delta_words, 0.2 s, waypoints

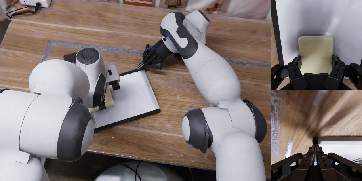R 27 1098 661, -68 69 -24, 32 0 -95, 1. L -144 1098 509, 0 100 2, 32 2 -95, 62. Camera 1131, 0 90 45, 100 0 0

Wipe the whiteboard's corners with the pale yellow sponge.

R down 13 near 2 close 1 L left 13 down 3 away 32 tipnear 1 close 40
